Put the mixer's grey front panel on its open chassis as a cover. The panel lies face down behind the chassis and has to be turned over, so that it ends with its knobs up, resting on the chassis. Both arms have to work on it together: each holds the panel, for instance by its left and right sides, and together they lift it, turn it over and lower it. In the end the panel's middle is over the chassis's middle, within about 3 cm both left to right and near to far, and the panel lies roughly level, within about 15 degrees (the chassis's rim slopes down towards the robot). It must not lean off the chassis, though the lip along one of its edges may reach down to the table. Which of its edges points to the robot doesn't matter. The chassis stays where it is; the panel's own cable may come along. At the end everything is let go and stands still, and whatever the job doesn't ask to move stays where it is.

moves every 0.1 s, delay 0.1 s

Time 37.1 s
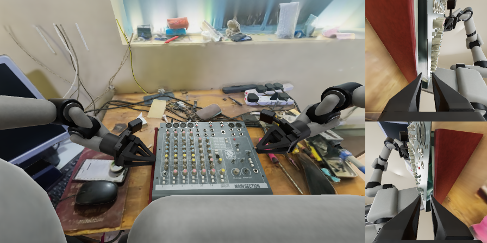C546 R555590311410531470530595507021e608514269 L475591303592530477530405495022e417512261

R523463503 L477462501
R514475502 L486474501
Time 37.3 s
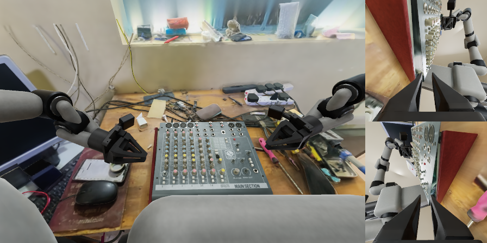C546 R559583312410531470530595506021e608511266 L471584303592531477531405495022e417509257

R508493501 L492492500
R505503498 L496502497
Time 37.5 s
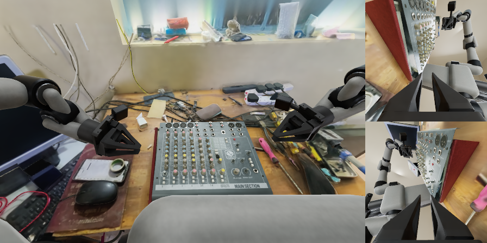C546 R560579313410532471531595508021e608509265 L470581304592532479531405493022e417507255

R504504497 L497502497
R504504497 L497502497
R504504497 L497501498
